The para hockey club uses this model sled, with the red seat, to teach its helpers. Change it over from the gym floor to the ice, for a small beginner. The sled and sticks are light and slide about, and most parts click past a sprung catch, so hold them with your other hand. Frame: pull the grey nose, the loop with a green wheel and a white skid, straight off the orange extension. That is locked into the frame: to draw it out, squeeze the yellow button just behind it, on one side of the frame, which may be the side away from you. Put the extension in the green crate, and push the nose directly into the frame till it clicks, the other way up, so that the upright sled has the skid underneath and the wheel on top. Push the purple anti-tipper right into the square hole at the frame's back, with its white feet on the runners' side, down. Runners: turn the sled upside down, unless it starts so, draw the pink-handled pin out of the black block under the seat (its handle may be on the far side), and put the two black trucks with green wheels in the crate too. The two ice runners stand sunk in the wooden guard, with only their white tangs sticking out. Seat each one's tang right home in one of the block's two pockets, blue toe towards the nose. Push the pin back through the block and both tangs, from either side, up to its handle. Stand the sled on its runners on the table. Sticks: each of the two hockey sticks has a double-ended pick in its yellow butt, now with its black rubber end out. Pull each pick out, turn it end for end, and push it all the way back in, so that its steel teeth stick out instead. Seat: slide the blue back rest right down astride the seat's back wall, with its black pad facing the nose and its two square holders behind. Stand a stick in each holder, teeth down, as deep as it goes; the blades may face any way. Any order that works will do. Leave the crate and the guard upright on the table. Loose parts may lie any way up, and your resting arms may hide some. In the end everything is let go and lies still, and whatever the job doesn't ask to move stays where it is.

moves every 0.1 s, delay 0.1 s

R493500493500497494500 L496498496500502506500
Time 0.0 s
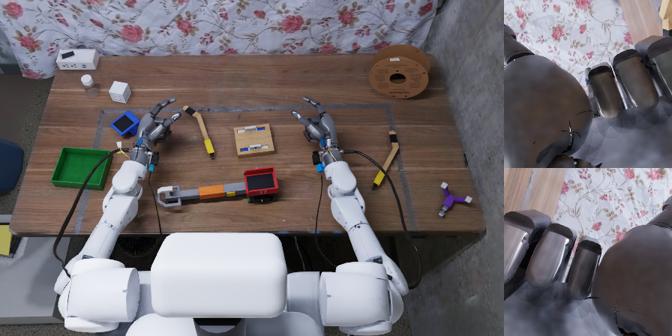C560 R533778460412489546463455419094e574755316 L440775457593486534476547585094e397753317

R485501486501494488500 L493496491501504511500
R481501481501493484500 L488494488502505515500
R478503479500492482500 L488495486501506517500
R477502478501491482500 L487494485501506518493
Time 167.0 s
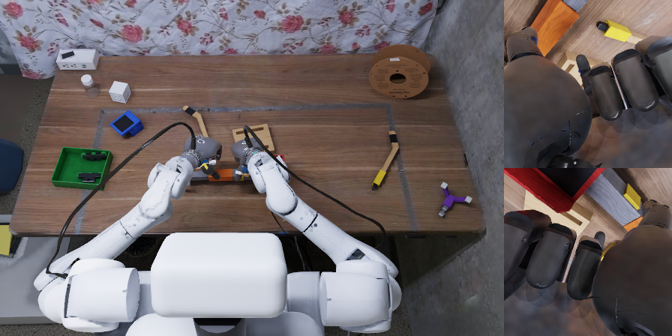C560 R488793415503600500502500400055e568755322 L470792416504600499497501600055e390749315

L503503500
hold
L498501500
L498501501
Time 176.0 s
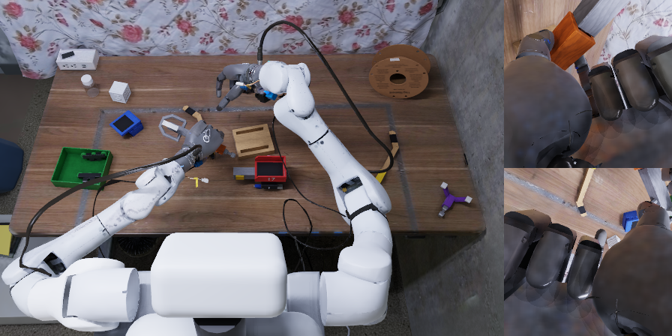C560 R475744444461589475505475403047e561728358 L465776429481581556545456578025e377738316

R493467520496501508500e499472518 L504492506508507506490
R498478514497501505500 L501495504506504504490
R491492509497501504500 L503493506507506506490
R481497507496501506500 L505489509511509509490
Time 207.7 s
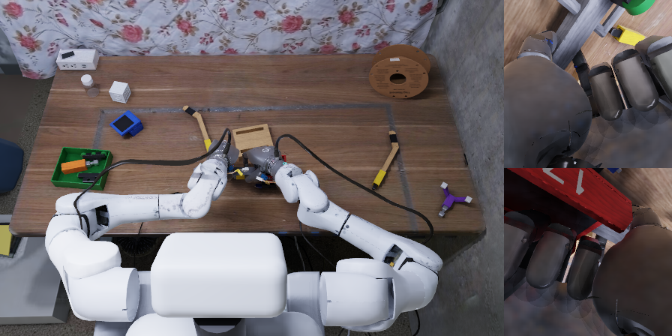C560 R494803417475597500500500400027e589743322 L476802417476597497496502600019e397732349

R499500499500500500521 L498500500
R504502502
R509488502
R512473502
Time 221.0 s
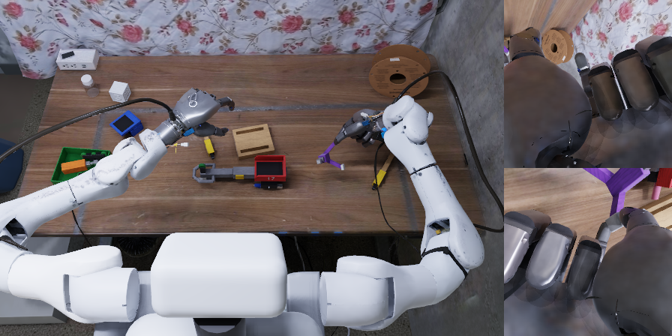C560 R559773428436571470457434438015e602724326 L480739425538584538527450582048e365710326

R465489512501503512490e491507509 L508504510503503495500
R479492508501502508490e497501505 L505504506501502497500
R480493507500502508490 L501503502
R473493510500503510490
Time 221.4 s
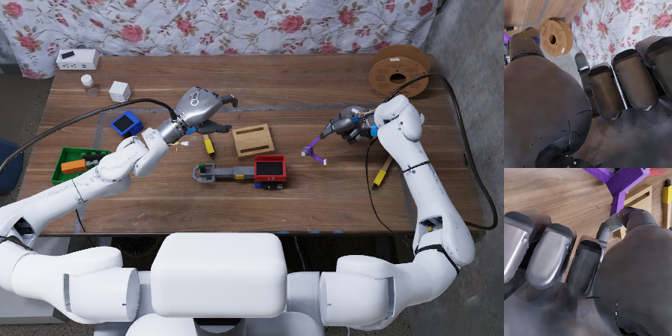C560 R548771432426561472464429440015e599727329 L482740428543581540527447580048e367713328

R465490511500503512490
R479492507500502508490
R480492508501502508490
R474491511501503510490 Le501506498
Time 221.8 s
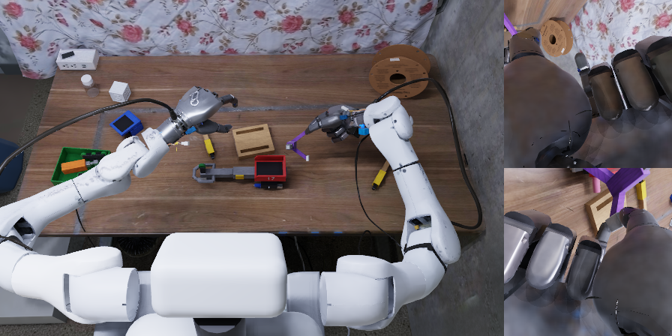C560 R537768435417551475472425441015e594732331 L482740428543581540527447580048e367714327

R465491510500502512490 Le501507497
R479493507500502508490
R480493507500502508490
R474491510500503510490
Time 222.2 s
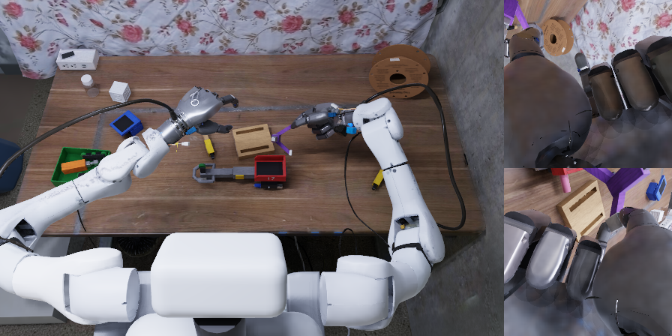C560 R527766438411539478480421442015e587737333 L482740427543581539527447580048e367715327

R465491510500503513490
R478494507500502508490
R479494507500502508490
R476492509500503510490
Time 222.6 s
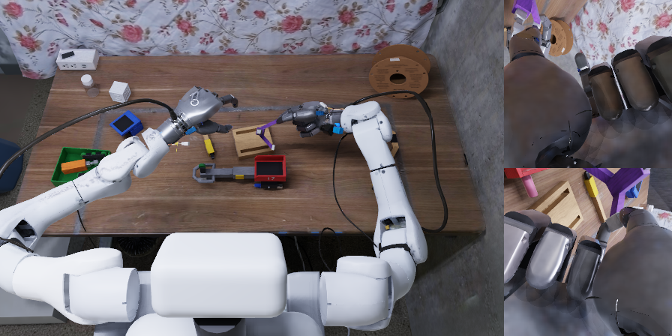C560 R516764441406527481489419442015e580741335 L482740427543581539527447580048e367715327

R473492507500502510490
R479493507500502508490
R489494505500501505490 Le502506497
R491495504500501504490 Le502507497
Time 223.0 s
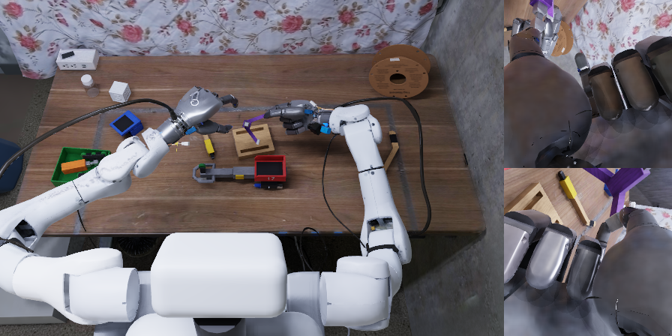C560 R506762443403515482497418444015e574745336 L482740427543581539527447580048e367715327

R491495505500502504490
R489495504500501504490
R492497503500501503490
R494497504501501503490
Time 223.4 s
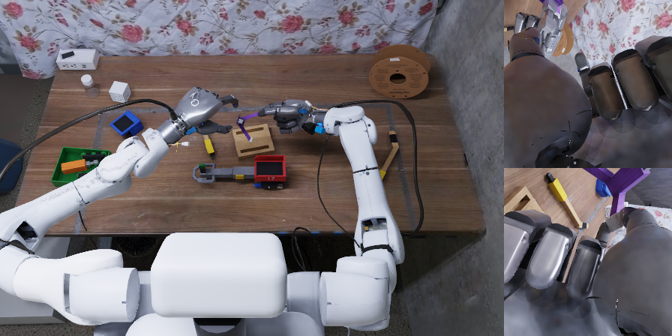C560 R502761444402511484500417444015e571746336 L482740427543581539527447580048e367716326

R494496504501501503490
R494496503500501503490
R494496503
R496497503500501502490
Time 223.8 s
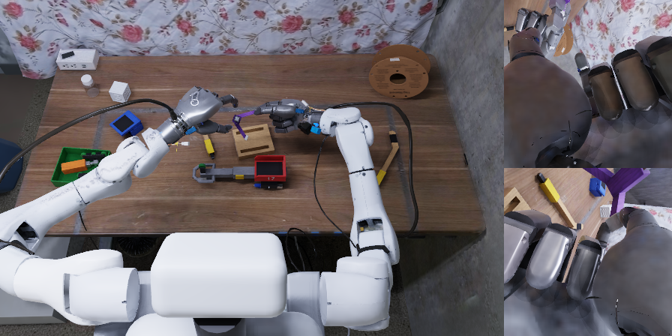C560 R499760445401507485503417444015e569747336 L482740427543581539527447580048e368717326

R499498502
R501498501 Le501505498
R502498502 Le501505498
R501497502
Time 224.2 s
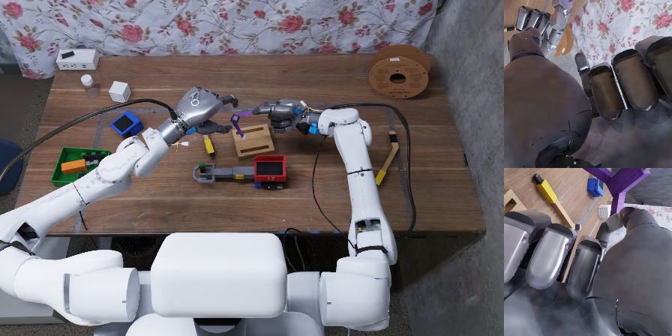C560 R499761445401506485503417444015e568748336 L482740427543581539527447580048e368717326

R501497502
R501497501
hold
hold
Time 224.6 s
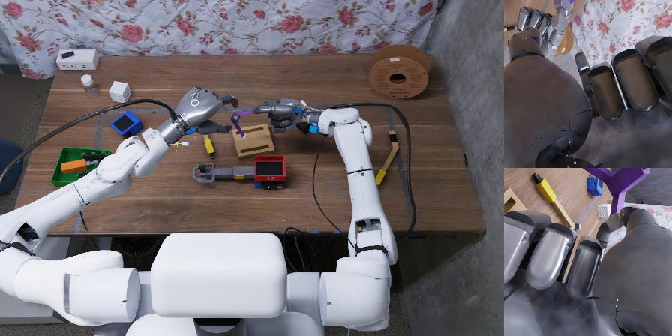C560 R499760445401506485503417444015e568748336 L482740428543581540527447580049e368718326

hold
hold
L503507503500500500491
L506512506500500500491
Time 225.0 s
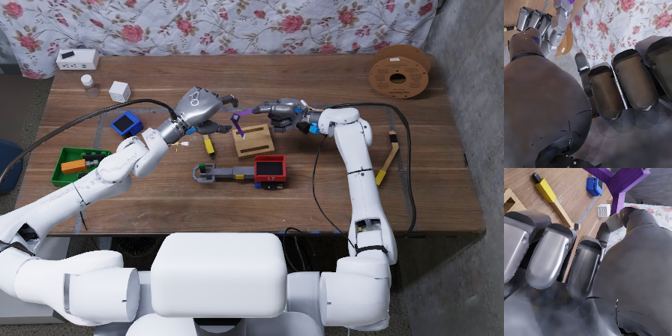C560 R499760445401506485503417444015e568748336 L482741428543581540527446580046e368719326

L507513506
L504507504499501499500
L503505504499501499490
L503505504500500499490
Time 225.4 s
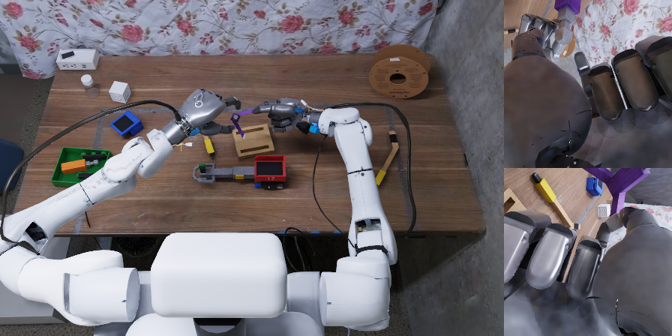C560 R499760445401506485503417444015e568748336 L484745430543581538527448581035e371722328

L504505503
L504506503
L503506504
L503505503
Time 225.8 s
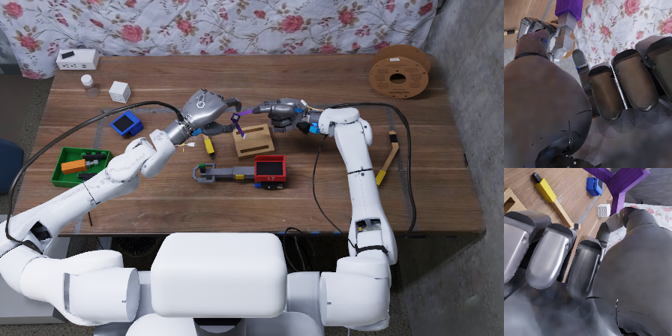C560 R499760445401506486503417444015e568748336 L485748431544581539527447581032e372723329

L502502502
L501500501500500499468
L501499501500500500468
L501500500499500500490
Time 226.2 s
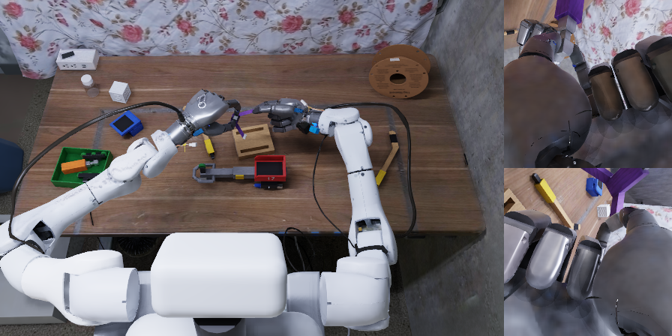C560 R499760445401506485503417444015e568748336 L486748432544581539526447581012e373724329

L500499500500500500490
L500499500500500500490
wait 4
R500501500500500500527
R500501500500500500527
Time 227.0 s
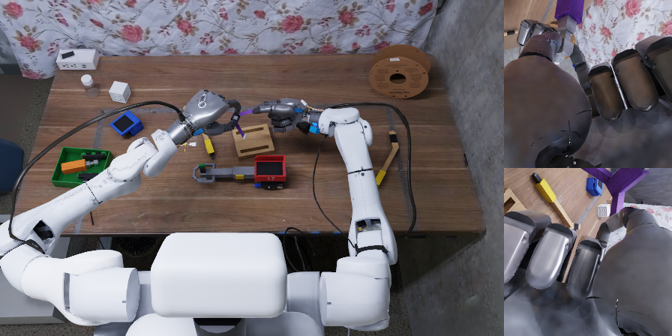C560 R499760445401506485503417444019e568747336 L486748432544581538527447581012e373724329

R500501500500500500517
hold
hold
hold
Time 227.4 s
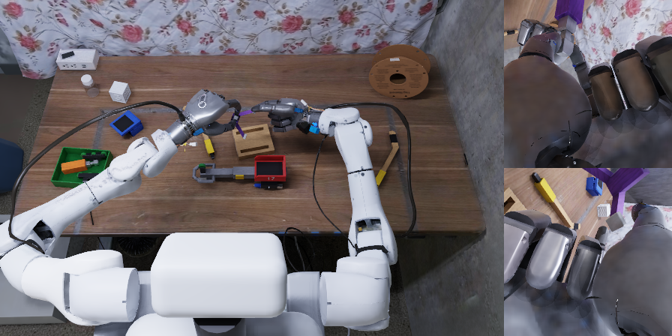C560 R499760446401506486503417444036e569747336 L486748432544581538527447581012e373724329

hold
R515499501
R530498503
R533497505
R517497503
R503498501
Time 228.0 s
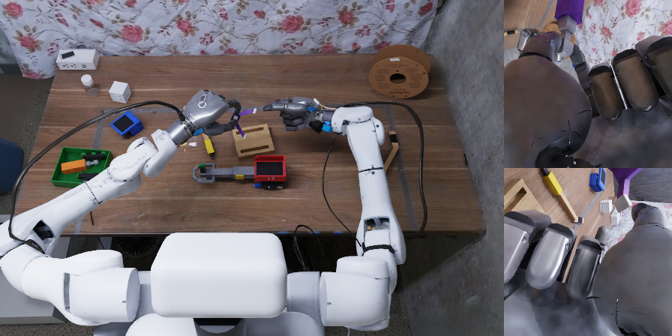C560 R509759447401506486503417444036e573745336 L486748432544581538527447581012e372724329

L500500495504504503490
L500500490507508507490
L500501487509510509490
L499500487511511510490
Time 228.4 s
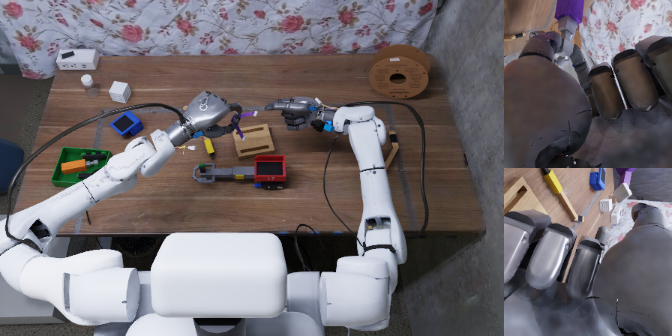C560 R509759447401506486503417444036e573745336 L486748428541581542538443573012e371721329

L499500486511511511490
L499500486511511511490
L499499485511511511490
L500499485511511511490
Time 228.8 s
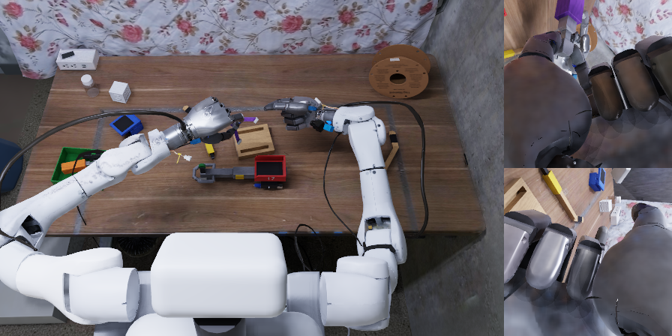C560 R509759447401506486503417444036e573745336 L486748422535580549558441555012e369716329

L500498485511512510490
L501498484511512510490
L500499485511511511490
L501498484511512511490
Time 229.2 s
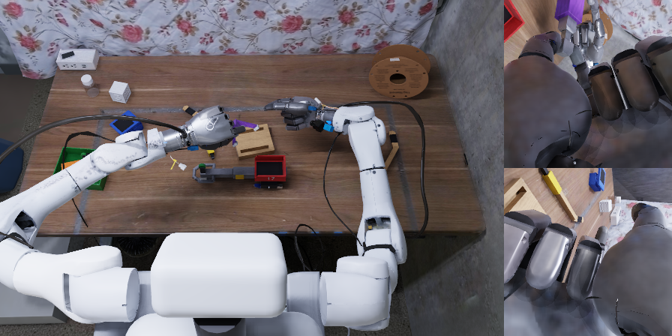C560 R509759447401506486503417444036e573745336 L486748416531577556575444535012e367712330

L501498484511512510490
L500498485511511510490e499497501
L500498485511511510490e500498501
L502496484511512510490
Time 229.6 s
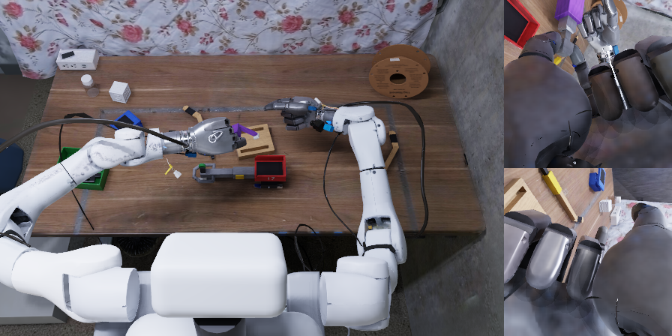C560 R509759447401506486503417444036e573745336 L485748410529572563587453513012e367709331

L502497483511512510490
L502496484512512510490
R502495486497493500500 L501497486511511510490
R503490471493486500500 L501497486510511509490
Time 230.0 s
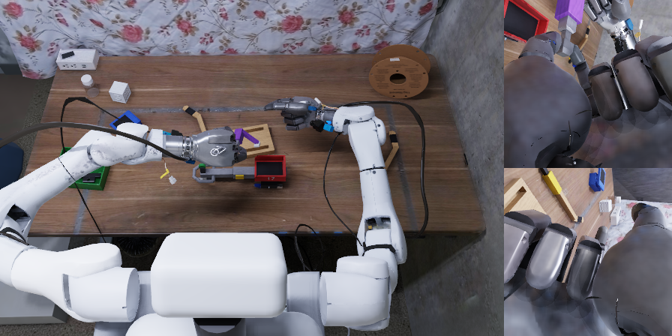C560 R508758444402505481507416445036e574744337 L486748404530566569594467491012e366707332

R506492479494490499500 L501497490507507506490
R503493479495490498507 L501498490507507507490
R499493470493487499507 L500500489509509509490e502501504
R500493476494490499500 L502498489507508506490e502503503
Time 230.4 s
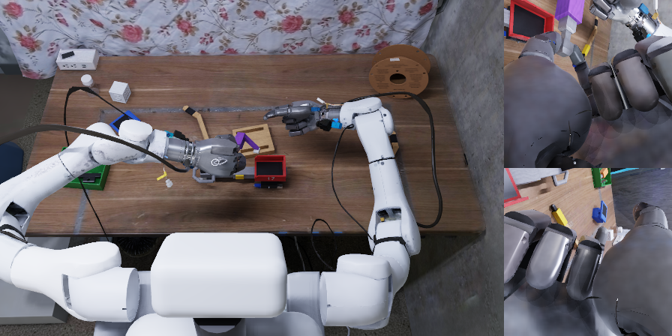C560 R509754432407503463515412455041e580737340 L485748400531561573595480476012e367705333

R500494476494490499505 L503497489507507506490
R499492470493487499500e518476508 L501499487509509508490
R500493477494490499500e518476507 L502498488507508506490
R501494476494489498500 L502498489507508506490
